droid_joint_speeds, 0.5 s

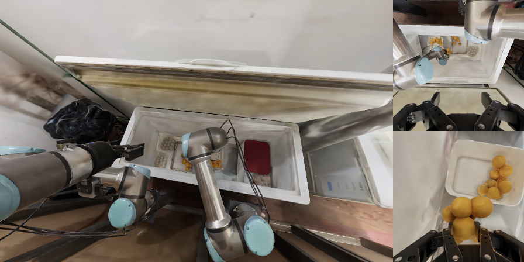R joints 114 -9 94 -177 -92 -78, 481 35 206, 4 -1 -100, -98 -18 -4, 47. L joints 1 -143 107 -55 -60 -89, 263 201 1045, 49 -2 -87, 4 100 0, 87. Camera 172 -72 1448, 36 11 -92, 11 -99 -8

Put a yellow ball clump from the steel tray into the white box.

[-0.25, 0.08, 0.14, -0.30, 0.11, 1.21, 0.93, 0.00, 0.00, 0.00, 0.00, 0.00, 0.00, 0.00]
